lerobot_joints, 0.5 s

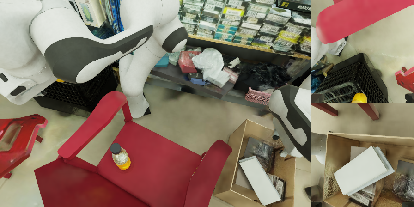R joints -46 -15 -18 -128 -10 88 -50, 338 -224 372, -29 -31 -90, 68 59 -43, 78. L joints -97 -39 35 -108 -1 68 -53, -284 254 604, 5 38 -93, -96 -25 -15, 78. Camera -191 -177 997, 28 47 -84, 87 -50 1
{"right_j1.pos": -45.7, "right_j2.pos": -15.3, "right_j3.pos": -18.0, "right_j4.pos": -127.7, "right_j5.pos": -10.1, "right_j6.pos": 88.1, "right_j7.pos": -50.4, "right_grip.pos": 100, "left_j1.pos": -96.5, "left_j2.pos": -38.9, "left_j3.pos": 34.6, "left_j4.pos": -108.0, "left_j5.pos": -0.6, "left_j6.pos": 67.8, "left_j7.pos": -53.0, "left_grip.pos": 100}

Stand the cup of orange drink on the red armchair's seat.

{"right_j1.pos": -45.6, "right_j2.pos": -16.0, "right_j3.pos": -17.0, "right_j4.pos": -125.9, "right_j5.pos": -10.8, "right_j6.pos": 83.9, "right_j7.pos": -47.9, "right_grip.pos": 100, "left_j1.pos": -97.6, "left_j2.pos": -39.5, "left_j3.pos": 35.4, "left_j4.pos": -107.6, "left_j5.pos": -1.2, "left_j6.pos": 67.0, "left_j7.pos": -53.4, "left_grip.pos": 100}
